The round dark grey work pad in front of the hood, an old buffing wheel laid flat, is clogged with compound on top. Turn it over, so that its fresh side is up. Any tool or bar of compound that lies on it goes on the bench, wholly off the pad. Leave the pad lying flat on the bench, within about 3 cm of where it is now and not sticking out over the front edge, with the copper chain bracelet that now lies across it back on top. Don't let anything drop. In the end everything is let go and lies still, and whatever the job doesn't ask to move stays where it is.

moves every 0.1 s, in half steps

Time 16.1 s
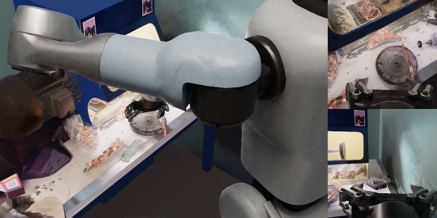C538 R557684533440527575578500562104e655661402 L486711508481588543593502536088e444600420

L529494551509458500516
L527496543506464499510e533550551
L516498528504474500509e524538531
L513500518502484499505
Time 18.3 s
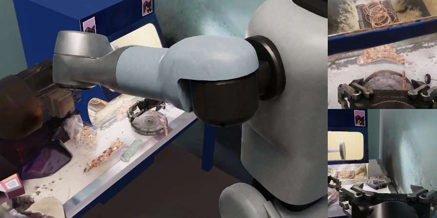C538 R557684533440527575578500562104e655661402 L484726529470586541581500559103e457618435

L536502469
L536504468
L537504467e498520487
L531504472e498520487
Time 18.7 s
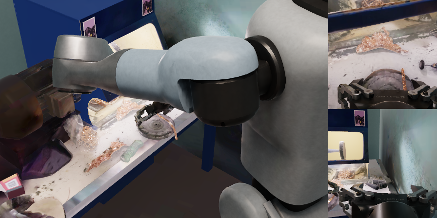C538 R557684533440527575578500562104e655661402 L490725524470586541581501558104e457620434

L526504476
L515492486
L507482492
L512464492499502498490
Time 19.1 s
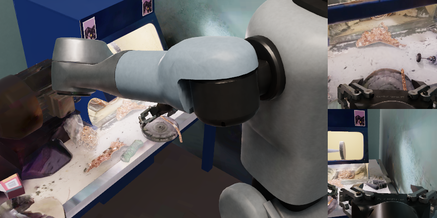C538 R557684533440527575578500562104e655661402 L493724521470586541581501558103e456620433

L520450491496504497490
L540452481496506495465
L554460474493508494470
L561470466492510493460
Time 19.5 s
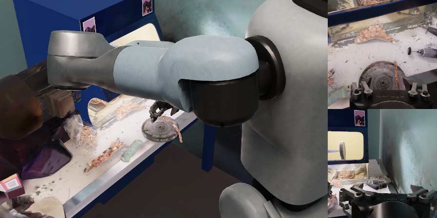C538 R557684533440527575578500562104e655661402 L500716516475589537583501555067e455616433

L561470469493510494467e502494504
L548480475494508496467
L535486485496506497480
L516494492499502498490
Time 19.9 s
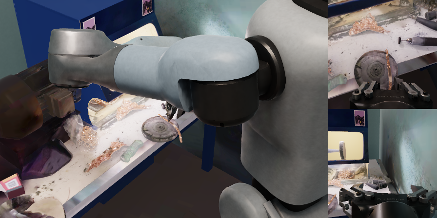C538 R557684533440527575578500562104e655661402 L508713511478591535586501552031e455616434

L508496498
Le500490504
Le500490504
hold
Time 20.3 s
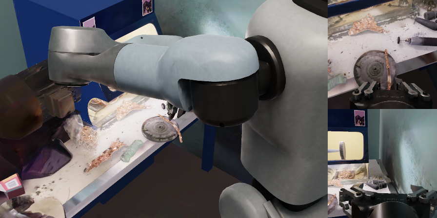C538 R557684533440527575578500562104e655661402 L509712511479591535586500552029e455615435

hold
hold
L499504507500496500500
L495510513500492500500
L487524524500488500500
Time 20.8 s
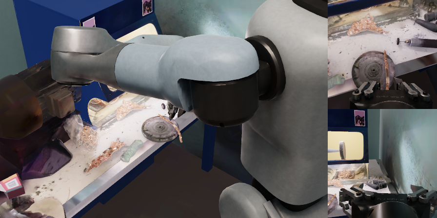C538 R557684533440527575578500562104e655661402 L508713513478591535584500554029e457616436

L483534530498484501500e523508525
L487536524498486501500e522506523
L486534518500492500500
L489526505
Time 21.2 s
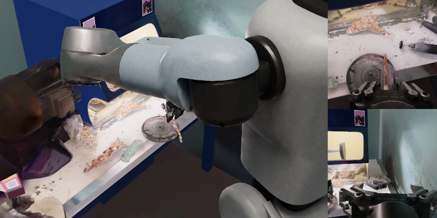C538 R557684533440527575578500562104e655661402 L507719518476591533580500560029e460618439

L495518498
L498508501
L498504501
L498502501501500502472
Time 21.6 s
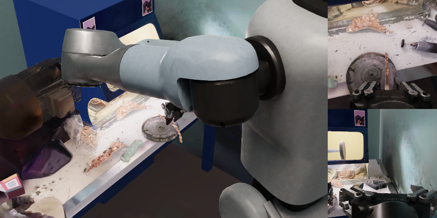C538 R557684533440527575578500562104e655661402 L506721518475591533580500560024e460619439

L498502501501500502472
L497502499500500500482
L497502499500500500494
L497502499500500500494e500492504
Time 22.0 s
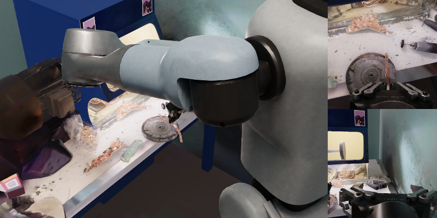C538 R557684533440527575578500562104e655661402 L506721518475591533580500560008e460618439

L499502498500500500494e500492504
hold
hold
hold
R493504494505498496500 L500492500
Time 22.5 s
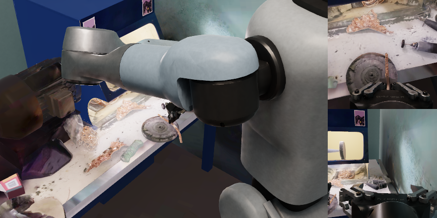C538 R557684533440527575578500562104e655661402 L506721518475591533580500560008e460618440

R489510490510494493500 L500484500
R474524477520486486491e550484536 L494466496
R465538468529482477491e558484548 L489452492
R452550454535476472484 L473448475
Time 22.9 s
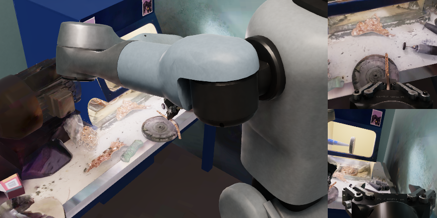C538 R552687529435520573570478568095e663659408 L504715515475591533580500560008e457614437

R445554449541474469489 L461450459
R445558449542474467484 L441462437
R443558450542474467489 L433472425
R444554452544474468483 L427478417
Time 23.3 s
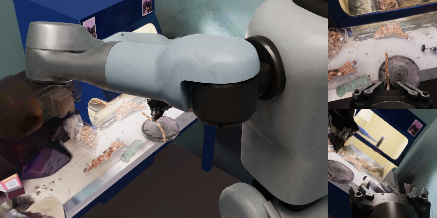C538 R540697519426514566547441565077e665660416 L491708502475591533580500561008e447607423

R444554452544474468488 L427478417
R445556451544472466484 L436480426
R444554452544472468489 L442482434
R448554461544478472485 L461486456
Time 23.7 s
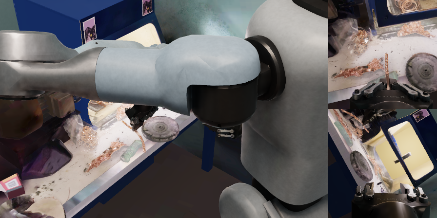C538 R529707509417511555519413546058e664664424 L478705488475591532580500560008e439602404

R450556464543480475490 L474490473
R453560476543484479489 L491494491
R454560487544490486493 L497496499
R461558492538492491492 L501496502
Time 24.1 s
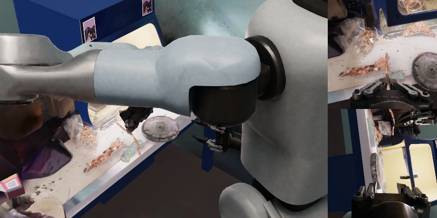C538 R519716505413505549504401516046e657670431 L476704485475591532580500560008e438601399

R468556493532494493495 L501496502
R480542501524496495500
R486530498513498496500
R496514500507500497500
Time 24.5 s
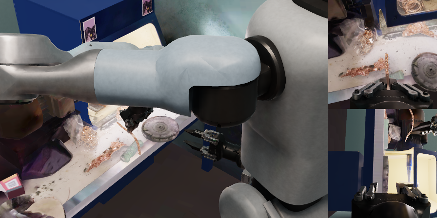C538 R515723505412500548501400501042e650673434 L476704485475591533580500560008e438601399

R497504499
hold
hold
R495500503
R489502505
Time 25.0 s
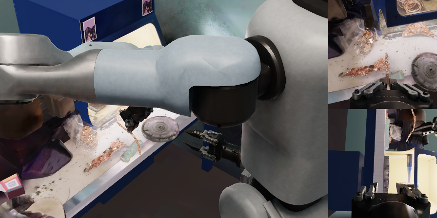C538 R515723505412500548500400500042e649674435 L476704485475591533580500560008e438601399

R477502509
R468502513
R466500516
R466500516
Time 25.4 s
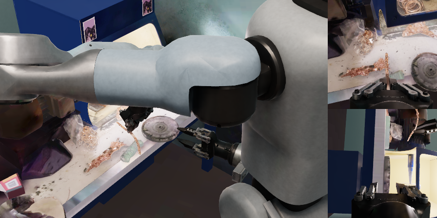C538 R509723508412500548500400500042e645676437 L476704485475591533580500560008e438601399

R474502510e485506525
R481502507e492502526
R493504503
hold
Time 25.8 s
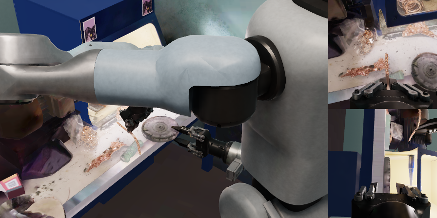C538 R505723509412500547500400500042e643676440 L476704485475591533580500560008e438601399

R502502499498498501460
R500502500498498501460
R501500502500500500470
R500500500500500500488
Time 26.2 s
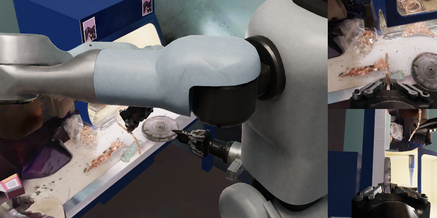C538 R506724509412500547501400500013e643676441 L476704485475591533580500560008e438601399

R500500500500500500488
R499500498500500500488
hold
R500492500
R500484500
R500468500491500504490
R501454502483500510490
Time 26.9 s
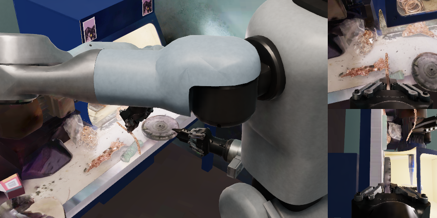C538 R506721509412501547502400506013e645676440 L476704485475591533580500560008e438601399

R501446502462500523490
R501448502444498531490
R501450502438498536490e513494490
R500450504434500538490e510496489
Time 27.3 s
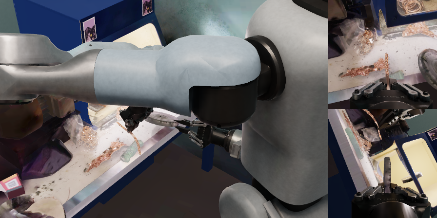C538 R506712509411501546523414546013e647675437 L476704485475591533580500560008e438601399

R501456502431498537490
R501456502431498537490
R500464504431500537490
R499472503431500537490
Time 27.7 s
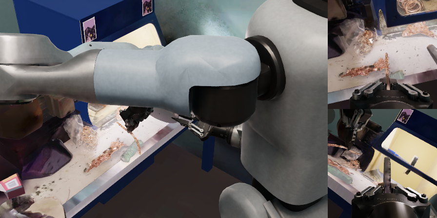C538 R506707509410501545538452579013e648674433 L476704485475591533580500560008e438601399

R501484502431498537490e502498499
R502488504430498535490e504498505
R501494502432498534490
R501492502432498534490
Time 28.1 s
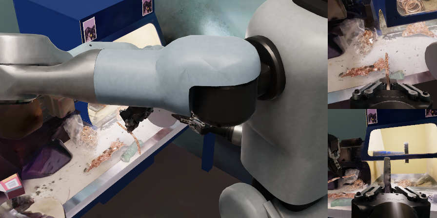C538 R506705508410500543542517589013e648674432 L476704485475591533580500560008e438601399

R502502504430498534490
R503508505430500534490
R502520504429500532490e493504499
R501530502427498533490e493504503
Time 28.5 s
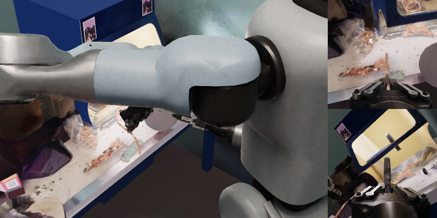C538 R506707509409500542530570565013e646675430 L476704485475591533580500560008e438601399

R501536502429498532490
R502536504429500532490
R503536505432498530490
R503538505434498529490e486506509
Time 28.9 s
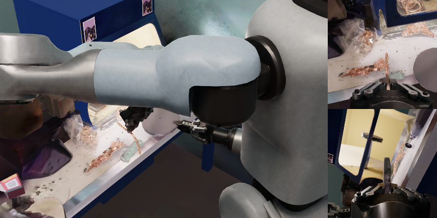C538 R506714508408500540509598520013e642676429 L476704485475591533580500560008e438601399

R503536507450500521490e493504519
R500536500468498513490
R500532500486500507490
R499530503
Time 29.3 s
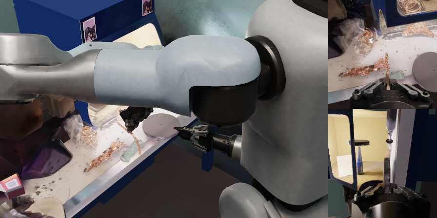C538 R506721509408500539500600500013e640677431 L476704485475591533580500560008e438601399

R499520503e502500528
R498514501e511498532
R498504501
hold
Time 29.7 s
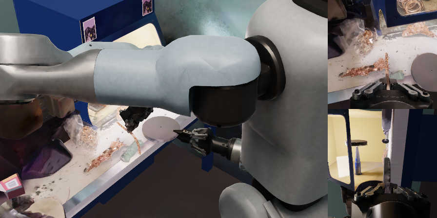C538 R506723509408500540500600500013e641677435 L476704485475591533580500560008e438601399

hold
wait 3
R500500500500500500518
R500500500500500500518
R502500499500500500515
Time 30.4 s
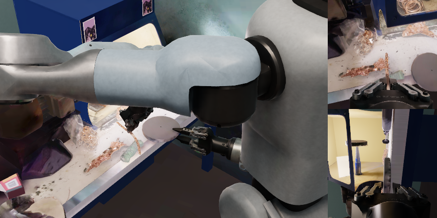C538 R506723509408500540500600500028e641677436 L476704485475591533580500560008e438601399

R504502498500500500505e512496516
R516502492e525492515
R524500486
R528500480497498493494
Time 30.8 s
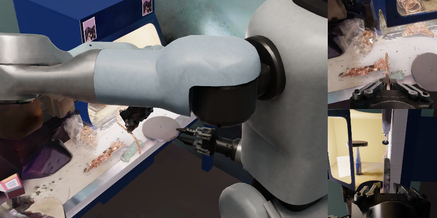C538 R510724508408501540501600499030e645675437 L476704485475591533580500560008e438601399

R526500476494500487494
R512492479491500480483
R498490481488500475486
R486478489491500477485
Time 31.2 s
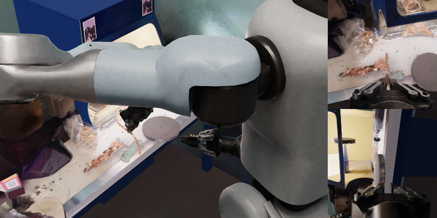C538 R512725504410520539518598492012e652673434 L476704485475591533580500560008e438601399

R481480493493500481492
R476486505495500489491
R471490514497500495500
R469494519
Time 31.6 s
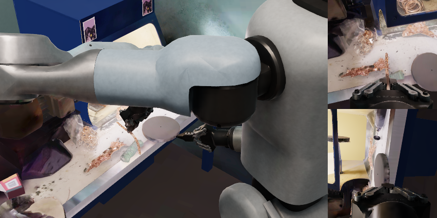C538 R507723505412528538526596489000e650673435 L476704485475591533580500560008e438601399

R467494520
R470500521
R470502521
R472502520
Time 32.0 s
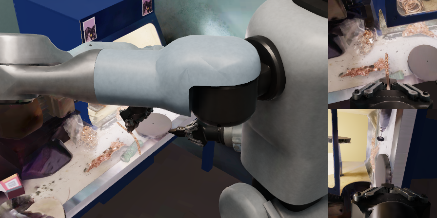C538 R501723510412528538526596489000e645676438 L476704485475591533580500560008e438601399

R471502518e479508530
R479502512e489504528
R488502508
R495504504
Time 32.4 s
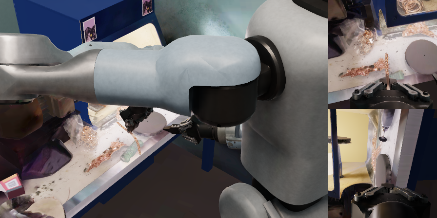C538 R498723512412528538525596489000e642677442 L476704485475591533580500560008e438601399

R498504501
hold
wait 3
R504500494 L502504510
R509498491 L508506521
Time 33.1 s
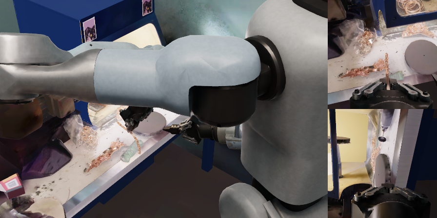C538 R498723512412528538526596489000e643676442 L476704486475591533580500560008e438601401

R524496484500500500514 L518510542
R534494484501500502506 L525514557
R548490479502502504512 L529518579
R556488478503504505507 L532520591
